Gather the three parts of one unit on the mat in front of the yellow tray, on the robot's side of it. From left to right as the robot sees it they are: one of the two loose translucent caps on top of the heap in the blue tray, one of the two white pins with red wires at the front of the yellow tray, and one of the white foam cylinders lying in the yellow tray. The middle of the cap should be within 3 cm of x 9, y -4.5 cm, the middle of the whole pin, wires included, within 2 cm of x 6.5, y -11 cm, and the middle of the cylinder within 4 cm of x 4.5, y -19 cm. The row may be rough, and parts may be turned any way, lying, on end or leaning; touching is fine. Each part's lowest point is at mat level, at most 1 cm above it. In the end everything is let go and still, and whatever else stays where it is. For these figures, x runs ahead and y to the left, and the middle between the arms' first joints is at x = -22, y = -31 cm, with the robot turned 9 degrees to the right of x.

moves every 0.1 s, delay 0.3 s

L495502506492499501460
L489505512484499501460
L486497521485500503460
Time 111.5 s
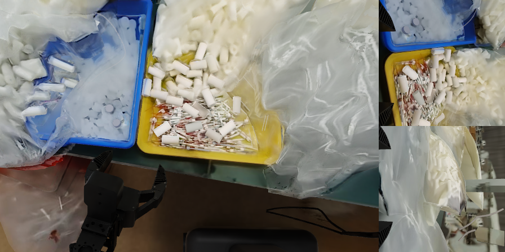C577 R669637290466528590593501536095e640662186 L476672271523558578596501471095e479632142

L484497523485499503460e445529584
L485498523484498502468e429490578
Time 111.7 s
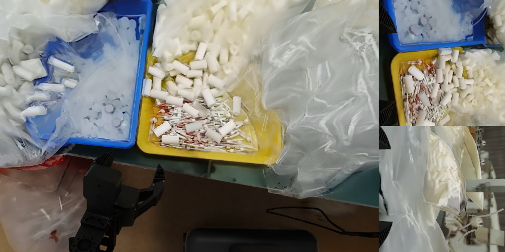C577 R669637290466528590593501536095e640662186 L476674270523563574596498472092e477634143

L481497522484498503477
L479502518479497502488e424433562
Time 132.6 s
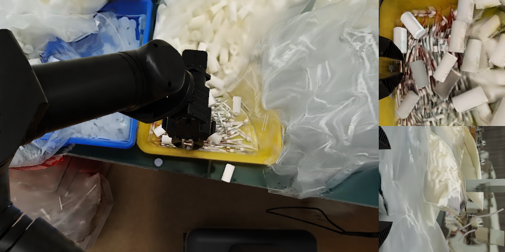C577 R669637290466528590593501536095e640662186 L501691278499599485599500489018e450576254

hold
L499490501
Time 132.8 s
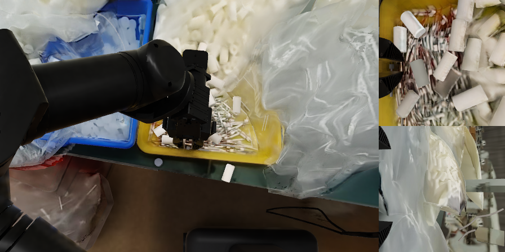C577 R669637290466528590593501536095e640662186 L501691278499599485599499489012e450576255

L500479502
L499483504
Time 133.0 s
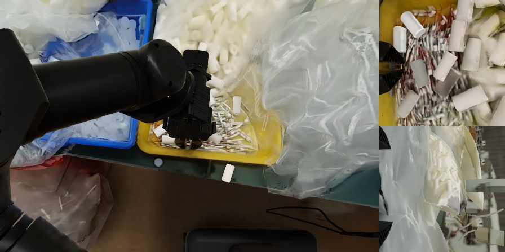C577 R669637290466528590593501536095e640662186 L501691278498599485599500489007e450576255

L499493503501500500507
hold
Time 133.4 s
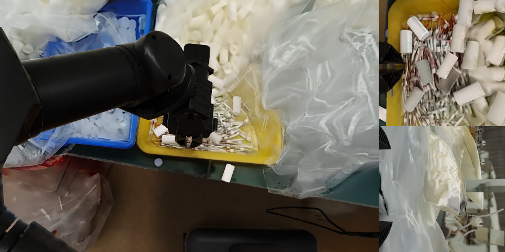C577 R669637290466528590593501536095e640662186 L501686278498599485599500489006e450573253

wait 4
L495498486505501499500
L491497473510502498500
L494496468509501498500
L498504477507501498500
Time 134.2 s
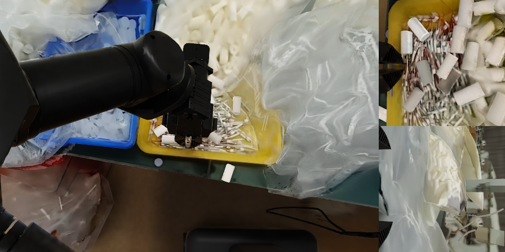C577 R669637290466528590593501536095e640662186 L500686278498599487599501489006e448573251

L499511486506501498500
L498514488504501499500
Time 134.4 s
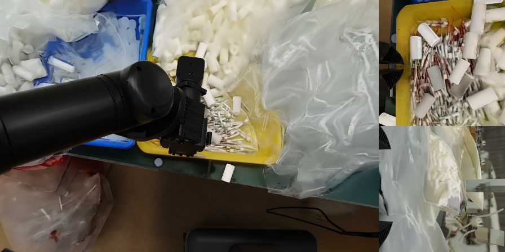C577 R669637290466528590593501536095e640662186 L498686272498600494599501487006e441575244

L498511489503500499500
L499510493
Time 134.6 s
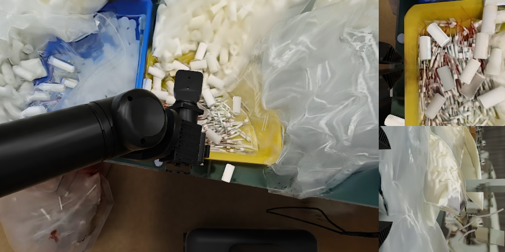C577 R669637290466528590593501536095e640662186 L497687269500600500599500487006e437578238

L501509498
L501508501
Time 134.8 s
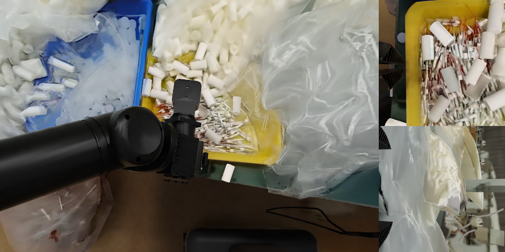C577 R669637290466528590593501536095e640662186 L497689267500600503599500486006e435581235

L500506502
L501506501
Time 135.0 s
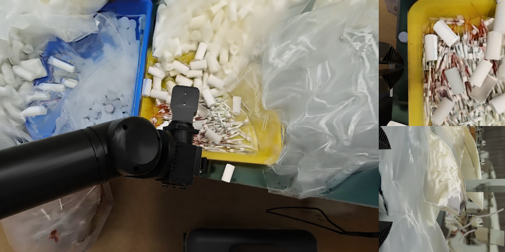C577 R669637290466528590593501536095e640662186 L497691266501600503599500486006e434582234

L501505502
L501505501
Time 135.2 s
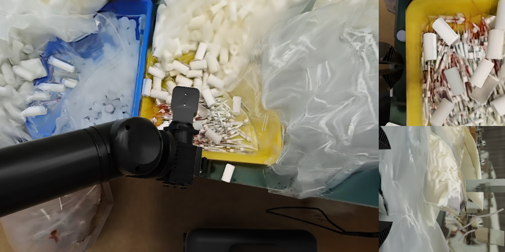C577 R669637290466528590593501536095e640662186 L497693266501600503599500486006e434582235

L500504502
L501503501
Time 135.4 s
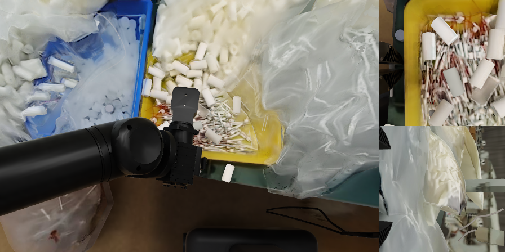C577 R669637290466528590593501536095e640662186 L497694266501600503599500486006e435582236

hold
hold
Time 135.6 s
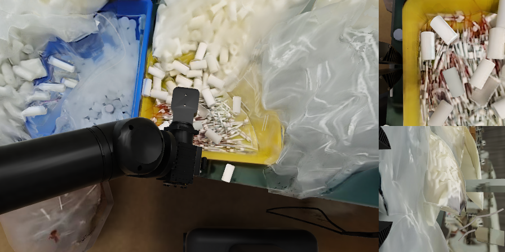C577 R669637290466528590593501536095e640662186 L497694266501600503599500486006e435582236

hold
hold
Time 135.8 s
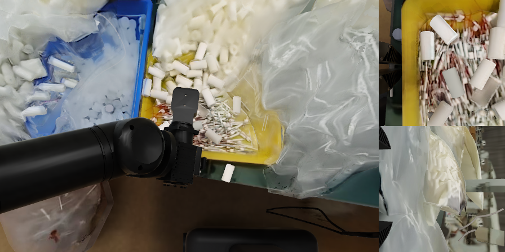C577 R669637290466528590593501536095e640662186 L497695266501600503599500487006e435583237

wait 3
L500499500501501500514
L500499500501500500507
L500495499500500500505
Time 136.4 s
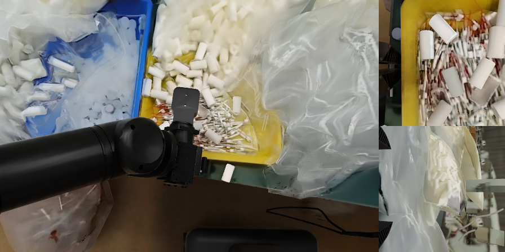C577 R669637290466528590593501536095e640662186 L497695267501600503599500486006e435583237

L499492499
L500493500
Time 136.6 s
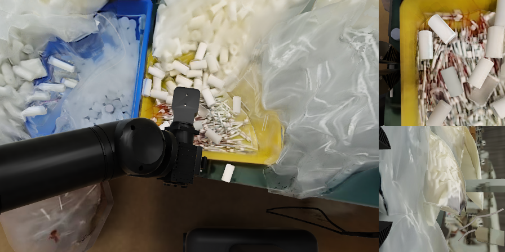C577 R669637290466528590593501536095e640662186 L497695267501600504599500486010e435583237

L500497500
hold
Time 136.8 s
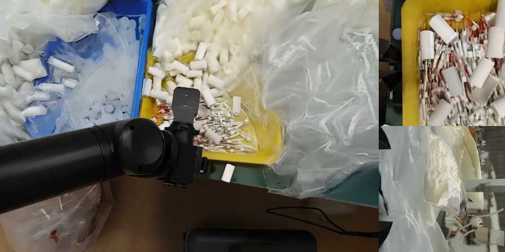C577 R669637290466528590593501536095e640662186 L497694267501600504599500486013e435582236

hold
hold
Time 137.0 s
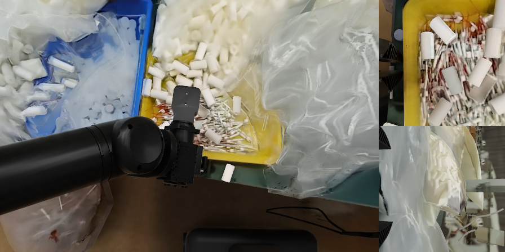C577 R669637290466528590593501536095e640662186 L497693267501600504599500486013e435582236

L499502499501500507500
L500504499502499514500
L504504497502500516500
L504505496502501516500
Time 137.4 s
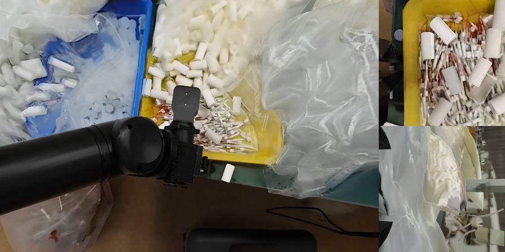C577 R669637290466528590593501536094e640662186 L497693267501600504599500486013e435582236

L503504496500501509500
L503502497
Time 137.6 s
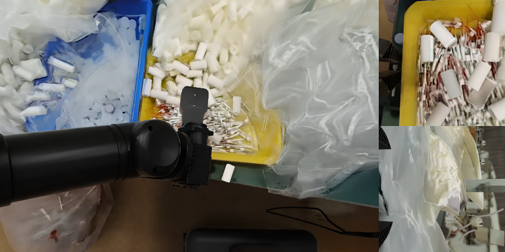C577 R669637290466528590593501536094e640662186 L496693267487599506598513488013e440580243

hold
hold
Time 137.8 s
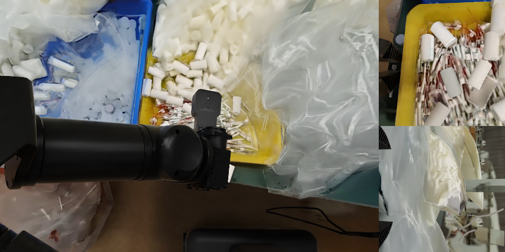C577 R669637290466528590593501536094e640662186 L497694267478597507597523488013e445580250

hold
hold
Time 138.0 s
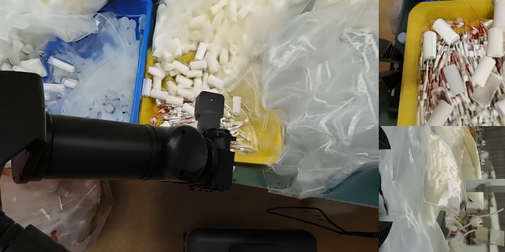C577 R669637290466528590593501536094e640662186 L497694266477597507596524488013e446580251

L501492500500501497500
L501484500499501494500
L500482501498500489500
L500484502498499486500
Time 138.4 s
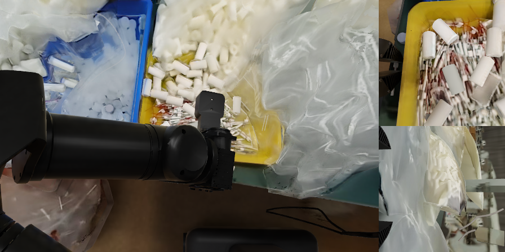C577 R669637290466528590593501536094e640662186 L497694266477597507596523487013e445580251

L499482504498499487500
L499478504498499489500
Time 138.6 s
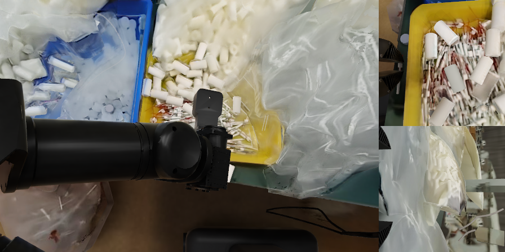C577 R669637290466528590593501536094e640662186 L498691266483598505597518486013e442579246

L499467506499499494500
L500459508
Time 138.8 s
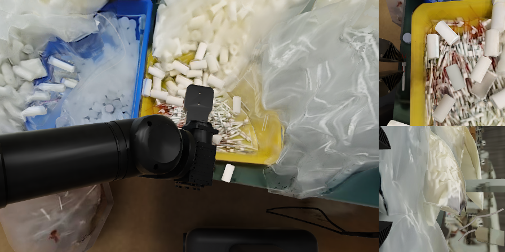C577 R669637290466528590593501536094e640662186 L498688266493600503599507485013e437579239

L500472508
L500490506
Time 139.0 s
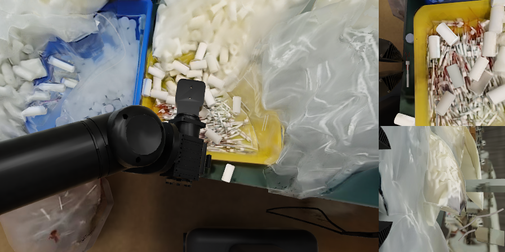C577 R669637290466528590593501536094e640662186 L498683266499600500599501486013e434579233

hold
hold
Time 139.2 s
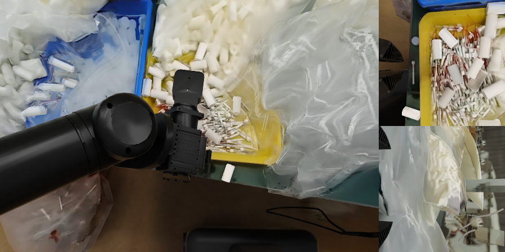C577 R669637290466528590593501536094e640662186 L498675267500600500599500486013e433578230

hold
hold
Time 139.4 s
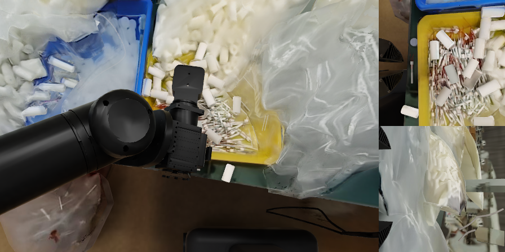C577 R669637290466528590593501536094e640662186 L498674268500600501599500486013e433577230

hold
hold
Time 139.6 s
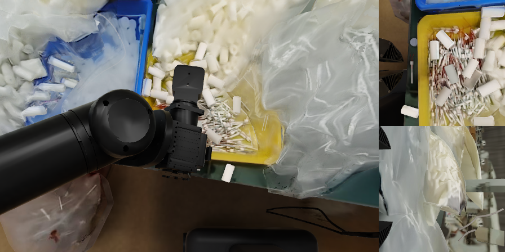C577 R669637290466528590593501536094e640662186 L498674268500600501599500486013e433577230

hold
hold
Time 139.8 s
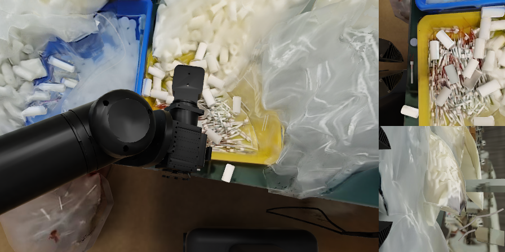C577 R669637290466528590593501536094e640662186 L498674268500600501599500486013e433577230

hold
hold
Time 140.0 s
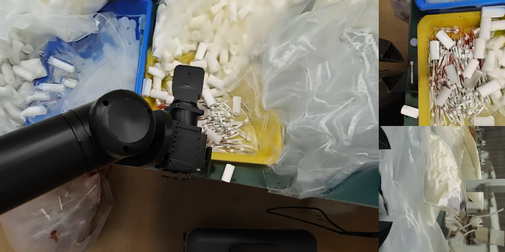C577 R669637290466528590593501536094e640662186 L498674268500600501599500486013e433577230

hold
hold
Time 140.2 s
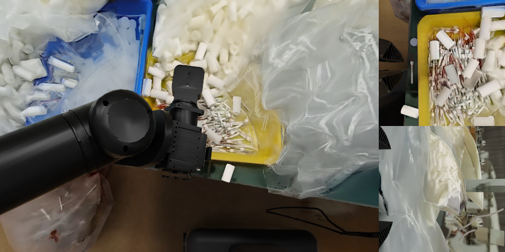C577 R669637290466528590593501536094e640662186 L498674268500600501599500486013e433577230

hold
